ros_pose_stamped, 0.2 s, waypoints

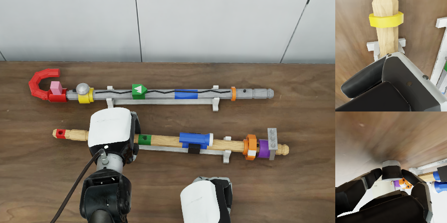R 377 -102 20, 46 -61 -65, 84 53 10, 36, tips -6 128 181, -7 182 177, -16 123 109, -30 128 112, -51 130 118. L 497 79 33, 11 -34 -93, 98 -11 15, 21, tips 46 140 167, 43 180 163, 39 129 100, 54 130 101, 76 130 103. Camera 150 8 844, 46 0 -89, 1 -100 0
right_pose: {position: {x: 0.3771, y: -0.1021, z: 0.0197}, orientation: {x: 0.454, y: 0.785, z: -0.163, w: 0.388}}
right_gripper: {position: 0.0360}
right_thumb: {thumb_x: -0.0055, thumb_y: 0.1277, thumb_z: 0.1814}
right_index: {index_x: -0.0067, index_y: 0.1816, index_z: 0.1775}
right_middle: {middle_x: -0.0163, middle_y: 0.1235, middle_z: 0.1087}
right_ring: {ring_x: -0.0298, ring_y: 0.1281, ring_z: 0.1120}
right_little: {little_x: -0.0510, little_y: 0.1297, little_z: 0.1180}
left_pose: {position: {x: 0.4966, y: 0.0792, z: 0.0334}, orientation: {x: 0.742, y: 0.645, z: -0.072, w: 0.166}}
left_gripper: {position: 0.0213}
left_thumb: {thumb_x: 0.0456, thumb_y: 0.1404, thumb_z: 0.1669}
left_index: {index_x: 0.0431, index_y: 0.1795, index_z: 0.1629}
left_middle: {middle_x: 0.0394, middle_y: 0.1287, middle_z: 0.1004}
left_ring: {ring_x: 0.0542, ring_y: 0.1304, ring_z: 0.1011}
left_little: {little_x: 0.0761, little_y: 0.1303, little_z: 0.1030}

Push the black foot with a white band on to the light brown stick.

right_pose: {position: {x: 0.3769, y: -0.1036, z: 0.0279}, orientation: {x: 0.458, y: 0.779, z: -0.156, w: 0.399}}
right_gripper: {position: 0.0000}
right_thumb: {thumb_x: -0.0056, thumb_y: 0.1275, thumb_z: 0.1815}
right_index: {index_x: -0.0067, index_y: 0.1817, index_z: 0.1775}
right_middle: {middle_x: -0.0163, middle_y: 0.1235, middle_z: 0.1086}
left_pose: {position: {x: 0.4960, y: 0.0790, z: 0.0312}, orientation: {x: 0.742, y: 0.646, z: -0.075, w: 0.164}}
left_gripper: {position: 0.0000}
